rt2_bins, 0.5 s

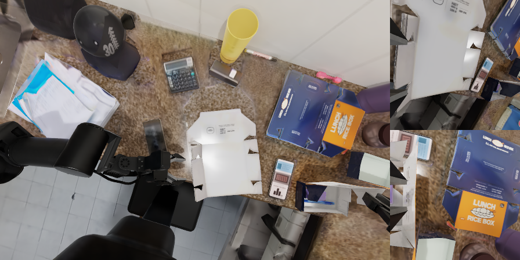R 305 -614 229, 35 8 -93, 19 -98 -1, 29. L 200 -48 137, 5 -78 -63, -88 -33 34, 59. Camera 337 -51 724, 1 0 -100, 29 -96 0

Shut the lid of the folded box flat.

0 157 140 109 126 129 129 182 128 128 128 128 128 128 112
